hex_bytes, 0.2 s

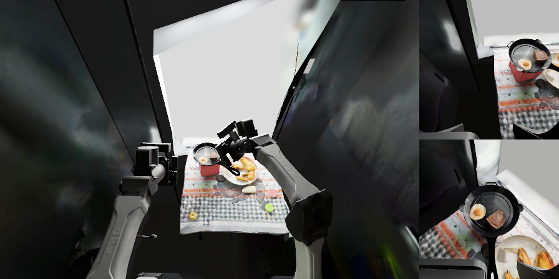R 87 649 515, -50 72 49, 67 -4 74, 74. L -172 606 387, 4 66 75, 100 1 -6, 74. Camera 853, 0 72 70, 100 0 0

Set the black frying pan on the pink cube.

8067FC7F88057F17FE000800800800800800800000
